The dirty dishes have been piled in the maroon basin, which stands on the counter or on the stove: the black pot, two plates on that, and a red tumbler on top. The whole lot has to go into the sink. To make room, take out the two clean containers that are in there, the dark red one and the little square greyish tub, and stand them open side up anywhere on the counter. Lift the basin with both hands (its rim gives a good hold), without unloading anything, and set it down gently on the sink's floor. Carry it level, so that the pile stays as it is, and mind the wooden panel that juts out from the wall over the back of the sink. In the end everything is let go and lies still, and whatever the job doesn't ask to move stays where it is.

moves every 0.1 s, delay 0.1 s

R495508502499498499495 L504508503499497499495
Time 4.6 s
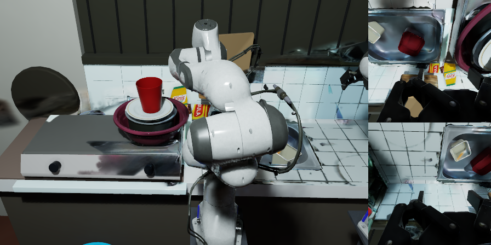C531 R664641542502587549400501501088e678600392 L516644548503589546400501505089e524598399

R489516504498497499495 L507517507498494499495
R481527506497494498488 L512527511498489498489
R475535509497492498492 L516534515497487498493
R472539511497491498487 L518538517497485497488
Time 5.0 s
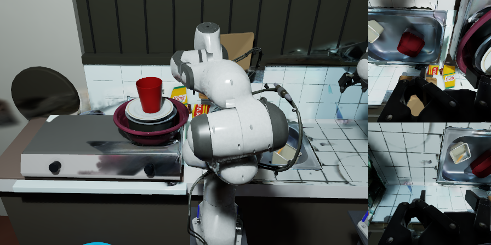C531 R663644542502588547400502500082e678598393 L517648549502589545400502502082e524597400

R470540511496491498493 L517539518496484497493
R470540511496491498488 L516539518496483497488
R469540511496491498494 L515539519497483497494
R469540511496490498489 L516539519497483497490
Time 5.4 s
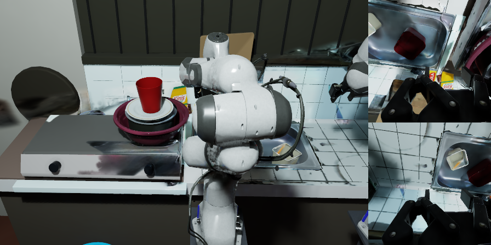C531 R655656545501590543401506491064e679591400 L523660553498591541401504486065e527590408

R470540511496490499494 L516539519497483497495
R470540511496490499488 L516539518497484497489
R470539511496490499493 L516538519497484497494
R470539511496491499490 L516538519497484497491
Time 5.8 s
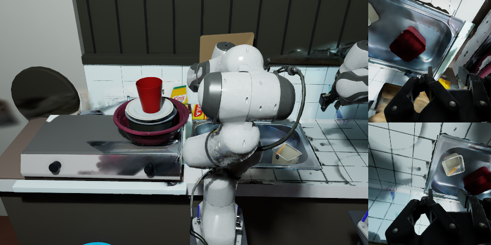C531 R647668548500592540402508483053e679584410 L528672557494593537404505471055e531583419

R469539511496491498500 L517539520497484497500
R469539511496491498492 L517538521497484497493
R468538512496490498500 L518537522496484496500
R469537514496490498494 L519537523496484496494
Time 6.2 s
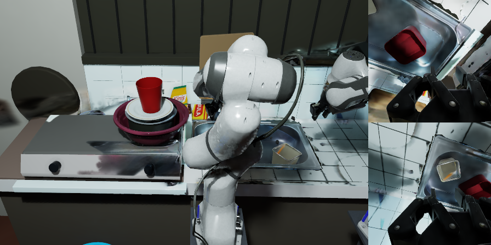C531 R640679550499593536404509475044e676578423 L533684561491594533410506458046e535577432

R470537515496491498500 L519537524497485496500
R471537516496491498500 L520538525497485496500
R472538517496491497500 L519538525497486497500
R473538518496492497500 L519538525497486497500
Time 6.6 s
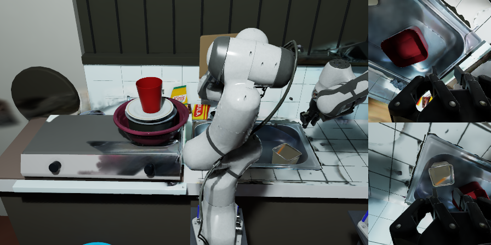C531 R631690552498595531406509466040e673574437 L538695565489595528417507445042e537574447

R473538518497492497500 L520538525497486497500
R472539518497493498500 L520538525498486496500
R472539517497493498500 L521539526498487496500
R473540517497494499500 L520540525498487496500
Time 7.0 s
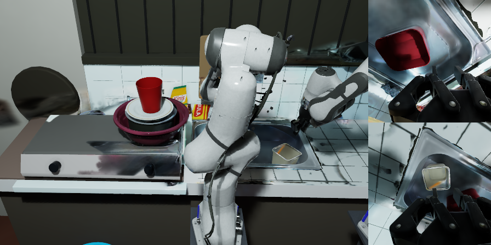C531 R624702554499596528410511458040e669573454 L542706569487596523425505434042e536573465

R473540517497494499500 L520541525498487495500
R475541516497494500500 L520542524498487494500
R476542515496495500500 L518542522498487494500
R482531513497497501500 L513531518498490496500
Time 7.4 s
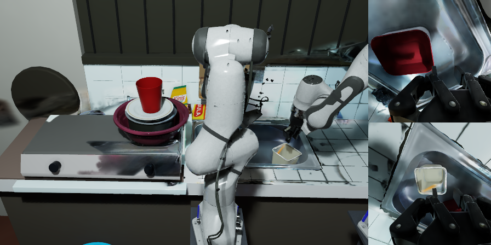C531 R619712557500597525413512452040e668574469 L546717572486597520432505427042e529575481

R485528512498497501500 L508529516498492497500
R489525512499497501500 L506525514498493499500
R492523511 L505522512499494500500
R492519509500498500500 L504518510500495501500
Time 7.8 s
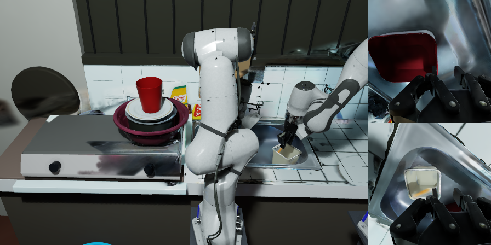C531 R615722559499598521415511448040e668579485 L549727576490598516440506420042e521580495

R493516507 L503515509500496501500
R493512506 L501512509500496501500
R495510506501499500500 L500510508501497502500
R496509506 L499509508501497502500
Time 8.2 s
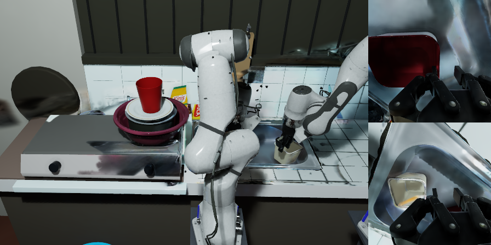C531 R613728560499598519416510447040e668582491 L550733576490599514443506418042e519584501

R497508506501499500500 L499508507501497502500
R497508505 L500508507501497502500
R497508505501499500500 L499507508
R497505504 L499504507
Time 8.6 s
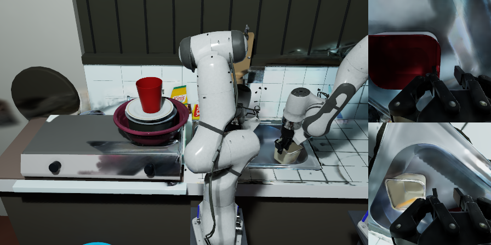C531 R613731561500598519417510446040e667584494 L550736577490599513445505417042e519585504

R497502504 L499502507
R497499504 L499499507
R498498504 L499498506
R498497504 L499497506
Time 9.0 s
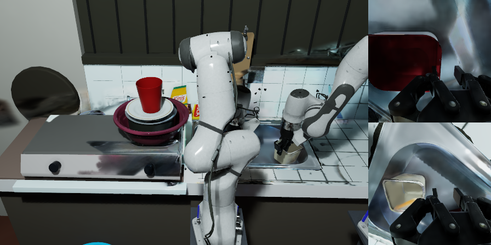C531 R613732561500598518417510445040e667585496 L550737577490599513445505416042e519586505

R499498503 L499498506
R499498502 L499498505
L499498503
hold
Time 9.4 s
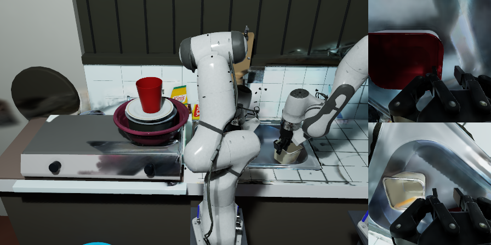C531 R612732562499598520417510445040e667585496 L550737578488598514446505416042e519586505

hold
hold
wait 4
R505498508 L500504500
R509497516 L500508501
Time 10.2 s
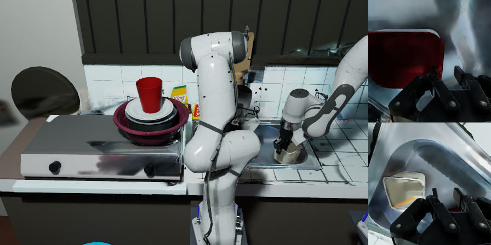C531 R612732562499598520417511445040e667585496 L550737579488598514446505416042e519587505

R513496526500501500500 L500513502
R517497533 L501517502
R517503533499501500500 L502520504
R515510530 L503523505500500497500
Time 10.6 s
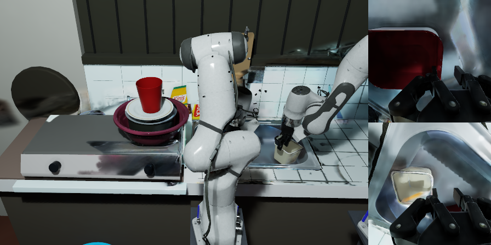C531 R615730569499597522416512447040e668585496 L549739579486598515446505416042e519588507

R509519520497501500500 L504523506500500497500
R503525512496500500500 L504523506500500496500
R500529508497499500500 L505521506500500497500
R498531507497499499500 L505519506501500497500
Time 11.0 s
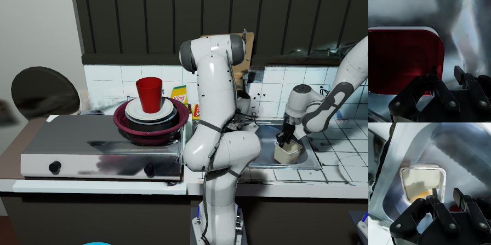C531 R619733575500598522415511449040e669588500 L548744579486598514446504416042e519591511

R497533507 L506516505501500497500
R496534508 L506514504501500497500
R495529507 L506511504500500497500
R496524506 L506508503500500497500
